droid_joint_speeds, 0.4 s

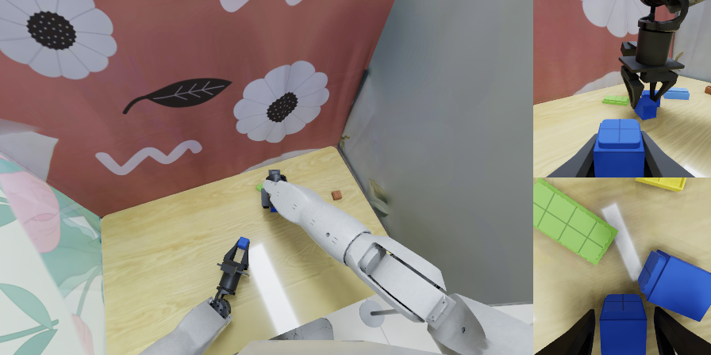R joints -28 -3 54 46 -75 -40 -43, 570 31 27, 19 1 -98, 3 -100 0, 46. L joints -8 28 -47 -66 17 -54 -21, 393 142 83, 94 -32 8, -32 -95 1, 31. Torso joints -70. Base. Head 0 61. Camera 160 60 962, 49 0 -87, 0 -100 0

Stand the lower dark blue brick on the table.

[-0.06, 0.00, 0.14, -0.04, -0.12, 0.05, 0.02, 0.50, -0.03, -0.04, 0.12, 0.00, -0.02, 0.01, 0.08, 0.77, 0.000, 0.000, 0.000, 0.000, 0.00, 0.00]
